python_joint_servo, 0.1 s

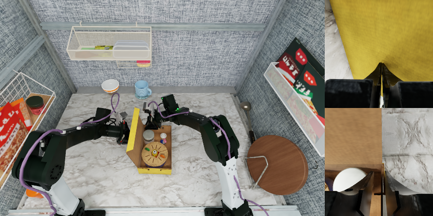R joints 28 128 92 -9 -51 -36, 418 53 79, 3 90 -44, 100 -4 -2, 19. L joints -11 103 56 -11 56 -33, 314 96 104, 14 -87 -47, -1 -47 88, 0. Camera -76 -17 806, 65 -2 -76, -2 -100 1
right.servo_j([0.492, 2.240, 1.607, -0.149, -0.897, -0.629])
right.gripper.move(0.019)
left.servo_j([-0.187, 1.795, 0.971, -0.188, 0.986, -0.574])
left.gripper.move(0.000)

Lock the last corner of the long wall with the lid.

right.servo_j([0.480, 2.232, 1.621, -0.156, -0.899, -0.635])
right.gripper.move(0.020)
